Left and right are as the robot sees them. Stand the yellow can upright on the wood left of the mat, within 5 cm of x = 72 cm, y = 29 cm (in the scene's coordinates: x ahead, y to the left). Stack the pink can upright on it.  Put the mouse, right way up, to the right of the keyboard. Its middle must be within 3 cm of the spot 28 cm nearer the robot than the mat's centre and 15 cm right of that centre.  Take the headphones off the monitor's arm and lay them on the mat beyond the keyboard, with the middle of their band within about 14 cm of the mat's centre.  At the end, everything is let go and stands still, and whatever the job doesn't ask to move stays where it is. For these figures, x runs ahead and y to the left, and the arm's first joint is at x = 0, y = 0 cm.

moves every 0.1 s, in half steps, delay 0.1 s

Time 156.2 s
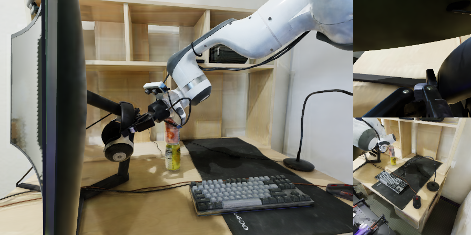C509 R454534388423542452448504585022e577458337

R504494496501500498482
R504492502503500499484
R503492504500500500484
R503492504500500500484
R501496503
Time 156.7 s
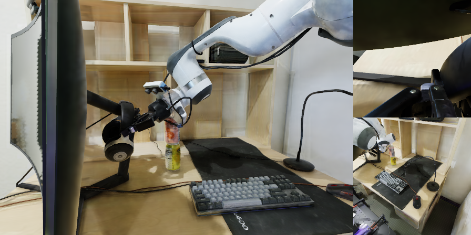C509 R454534387424543452448504585016e577457336

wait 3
R494492495499498502490
R488486487498496504490
R479476479497494505490
R469468469498492508490
R468456475503484508490
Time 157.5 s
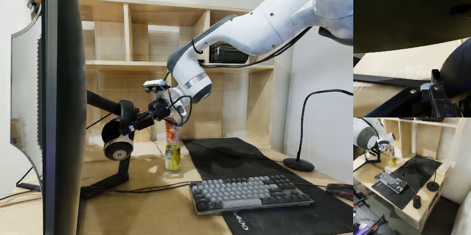C509 R454532387424542451448504585016e577456336

R471446483510476507490
R478442500515470505490
R483444516521468504490
R488458523520472501490
R487476527515476501490
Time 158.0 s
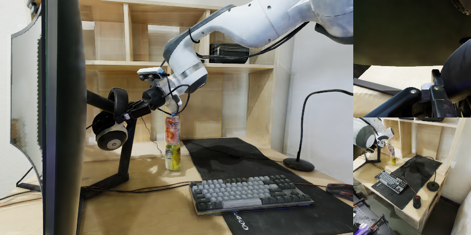C509 R452521383429543443436497577015e575456335

R487498522509484500490
R484516519504492500490
R485524517
R488526514
R488522514
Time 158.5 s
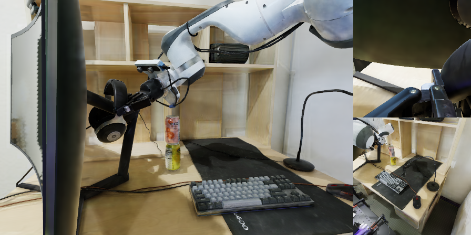C509 R452517385433545441431493572015e572458335

R488518514
R487512513
R489504517
R493494519
R501488516
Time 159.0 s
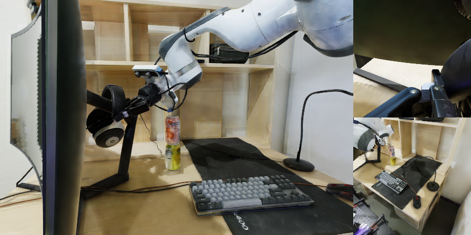C509 R450521385435546439430493571015e570461336

R504488511
R503492504
R503496499
R503500495
R503502495
